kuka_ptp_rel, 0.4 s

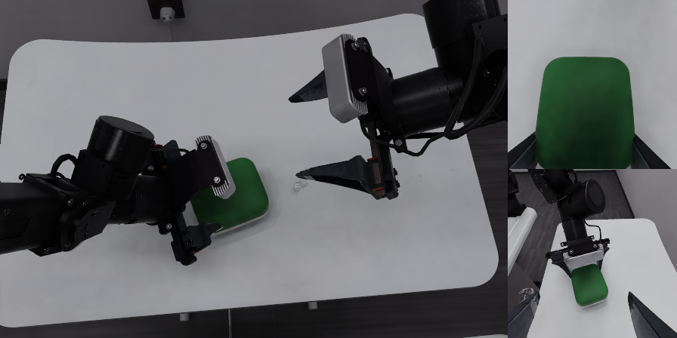R joints 15 89 56 -29 -58 -59, 290 -84 214, 2 89 -46, 100 -4 -2, 88. L joints -32 108 42 10 24 35, 280 35 44, 18 -62 -76, -96 -27 0, 77. Camera 73 -9 687, 36 -3 -93, -9 -100 0

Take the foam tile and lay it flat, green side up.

L: PTP_REL {A1 1.20, A2 -6.43, A3 7.27, A4 -18.04, A5 3.23, A6 6.59}
L: GRIP(36.8)
